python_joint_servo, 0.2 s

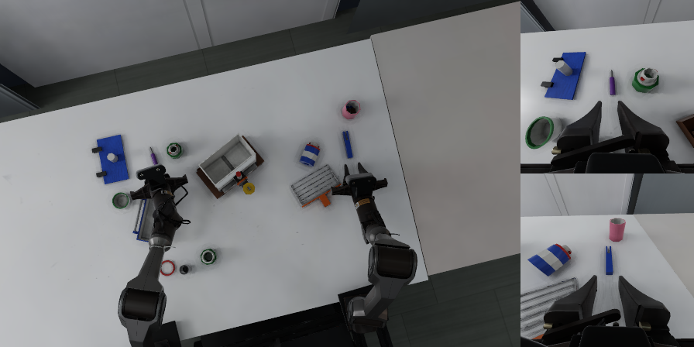R joints -15 113 -30 -19 -49 7, 404 -384 37, 86 -6 -50, -7 -100 -1, 36. L joints -23 121 -77 63 25 -80, 515 199 52, 67 17 -72, 10 -98 -14, 29. Camera 237 -64 1499, 15 -3 -99, -22 -98 0
right.servo_j([-0.268, 1.968, -0.526, -0.334, -0.853, 0.115])
right.gripper.move(0.036)
left.servo_j([-0.395, 2.118, -1.342, 1.094, 0.439, -1.398])
left.gripper.move(0.029)

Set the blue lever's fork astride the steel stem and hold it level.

right.servo_j([-0.269, 2.043, -0.608, -0.352, -0.848, 0.121])
left.servo_j([-0.399, 2.129, -1.356, 1.116, 0.435, -1.419])
left.gripper.move(0.027)
